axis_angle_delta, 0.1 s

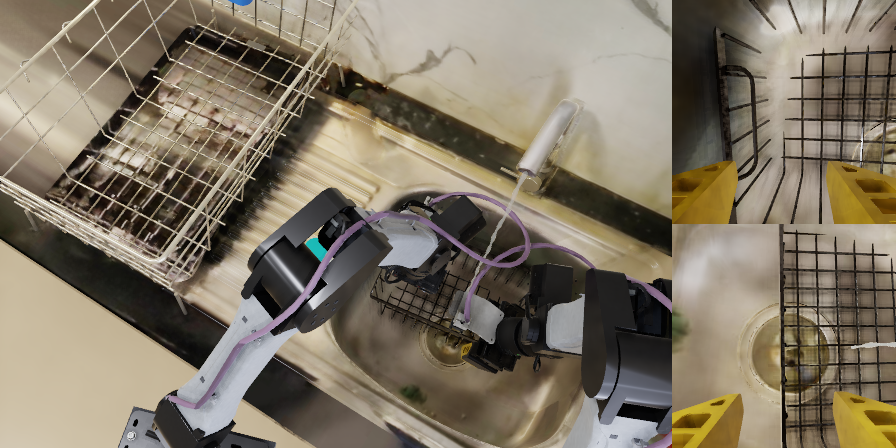R 290 -134 -77, 20 47 -86, 97 -19 13, 47. L 380 -8 -65, 31 8 -95, -20 -97 -15, 47. Camera -85 10 922, 46 11 -88, 23 -97 0

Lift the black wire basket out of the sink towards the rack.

right position: 0.5 -0.1 -1.6; rotation: 0.01 -0.73 -0.68 1.5; gripper: 4.6
left position: 0.4 -0.3 0.2; rotation: -0.66 -0.73 -0.17 0.4; gripper: 4.6
